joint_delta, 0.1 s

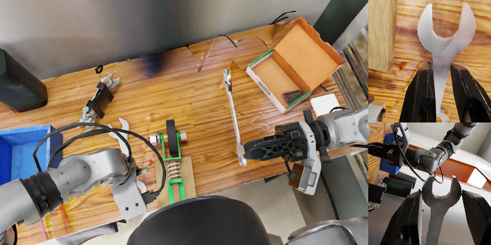R joints -1 -77 -7 -12 -69 -68 -56, 163 -113 211, 2 100 -2, -31 3 95, 39. L joints -90 66 -100 -25 19 -13 -57, 215 103 26, 5 -7 -100, -10 99 -7, 18. Camera 87 15 698, 30 -8 -95, -27 -96 0

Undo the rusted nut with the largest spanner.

R500500500500500500500461 L515496491504522503514482
